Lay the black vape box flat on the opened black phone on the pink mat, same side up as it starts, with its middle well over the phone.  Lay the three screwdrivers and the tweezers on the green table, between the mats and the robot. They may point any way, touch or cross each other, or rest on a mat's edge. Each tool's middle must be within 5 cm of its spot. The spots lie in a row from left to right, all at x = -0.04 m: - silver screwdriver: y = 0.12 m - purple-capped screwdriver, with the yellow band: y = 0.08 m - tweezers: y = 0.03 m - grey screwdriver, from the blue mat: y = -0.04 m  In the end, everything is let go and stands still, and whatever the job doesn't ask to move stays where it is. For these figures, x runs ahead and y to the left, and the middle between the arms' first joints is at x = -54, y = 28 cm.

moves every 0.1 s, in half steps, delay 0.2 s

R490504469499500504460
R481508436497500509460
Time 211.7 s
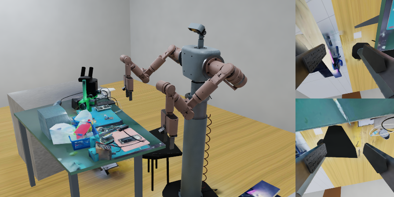C520 R460691778501600502465499594082e495656811 L529690583499600501466499594082e561657618

R471510403493498512463 L499498497
R466512382493496514474e498492442
R465512373492496516490e501490439
R465512373492494516500
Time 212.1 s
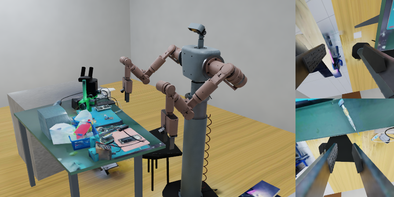C520 R455693764493600499464499593028e496657803 L529690583499600501466499594082e561657619

R466514371492496516500
R465512373492496516500
R465512373492496516500
R466512371492498516500
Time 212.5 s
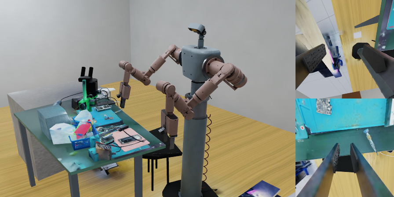C520 R447697737481598493462499592022e497655789 L529690583499600501466499594082e561657619

R466512371492496516500
R466512369492496516500
R467512373492498516500
R469512374492496516500
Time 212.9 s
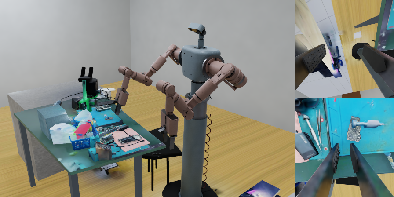C520 R438700711469594487460499592022e500651773 L529690583499600501466499594082e561657619

R476518402493496512500
R480522431495498509500
R491512465
R499504491e494490500
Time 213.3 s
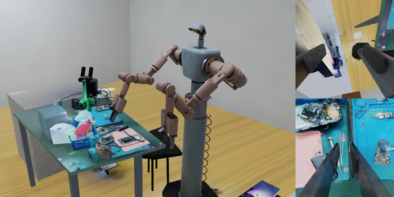C520 R432704688459589482458500591022e503645761 L529690583499600501466499594082e561657619

Re492494504
hold
hold
hold
